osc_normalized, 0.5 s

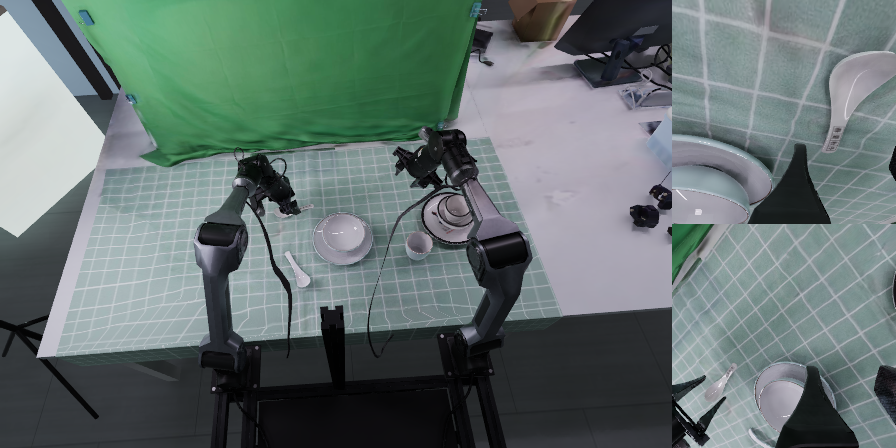R 414 -180 209, 31 22 -93, -56 -74 -36, 45. L 454 143 56, 9 -35 -93, 96 26 -1, 61. Camera -194 25 1022, 51 -1 -86, -6 -100 -2

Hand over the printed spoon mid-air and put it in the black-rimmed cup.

[0.050, 0.307, 0.063, 0.194, 0.063, -0.226, 0.10, 0.000, 0.000, 0.000, 0.000, 0.000, 0.000, -0.26]
